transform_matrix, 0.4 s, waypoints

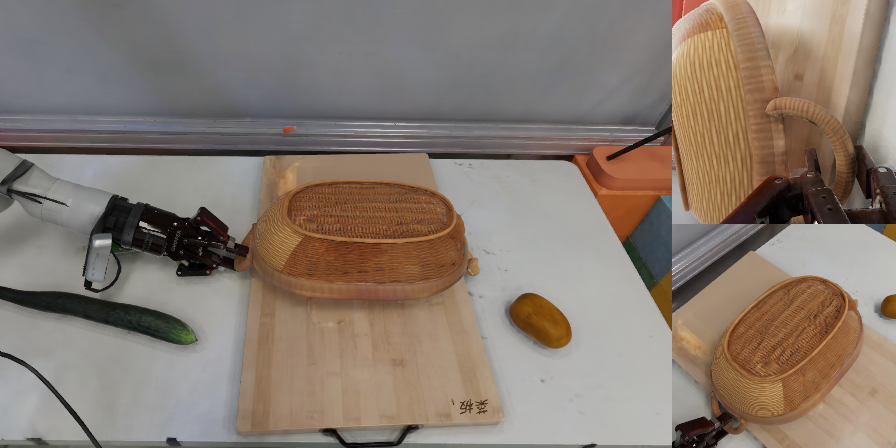R 471 129 35, 28 -86 -42, -38 30 -87, 31. Camera 97 -188 629, 63 24 -74, 36 -93 1
matrix: -0.880 -0.382 0.282 0.471 -0.406 0.298 -0.864 0.129 0.245 -0.875 -0.418 0.035; gripper: 0.031

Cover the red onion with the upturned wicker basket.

matrix: -0.876 -0.382 0.293 0.461 -0.416 0.292 -0.861 0.163 0.243 -0.877 -0.415 0.058; gripper: 0.060
